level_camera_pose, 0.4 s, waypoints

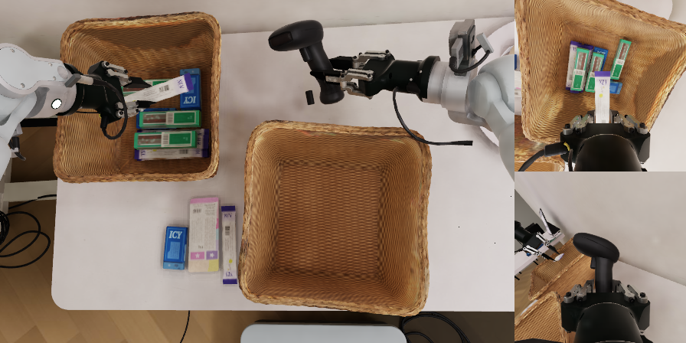R 35 725 288, -87 40 29, 48 52 71, 35. L -261 707 245, 34 90 26, -26 -17 95, 28. Camera 905, -10 98 15, 99 10 0
R509681322413540529548552571035 L435677311534590526474483595028

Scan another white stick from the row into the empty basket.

R509681322413540529548552571000 L431701309517596522497478597024
